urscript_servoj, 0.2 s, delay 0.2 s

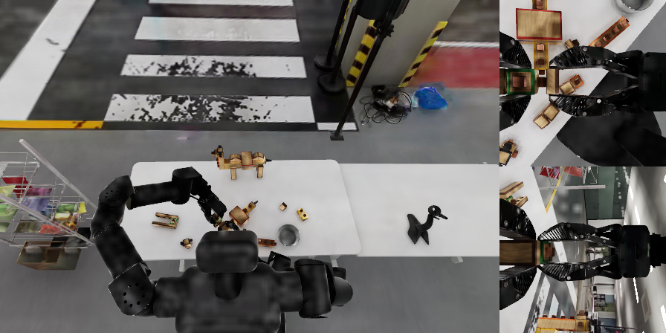R joints -12 -36 75 -92 -17 -30 -28, 342 47 209, 77 64 -1, 64 -77 0, 31. L joints -98 37 -119 -101 16 5 -59, 379 80 220, -21 -18 -96, -64 77 -1, 31. Camera -94 -38 1429, 53 -4 -85, -4 -100 2
servoj([-0.2118, -0.6274, 1.3035, -1.6055, -0.2965, -0.5258, -0.4903]) # right
rq_move(174) # right
servoj([-1.7161, 0.6518, -2.0737, -1.7710, 0.2855, 0.0905, -1.0369]) # left
rq_move(173) # left

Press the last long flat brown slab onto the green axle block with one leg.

servoj([-0.2171, -0.6182, 1.3022, -1.5965, -0.2998, -0.5230, -0.4860]) # right
rq_move(212) # right
rq_move(211) # left
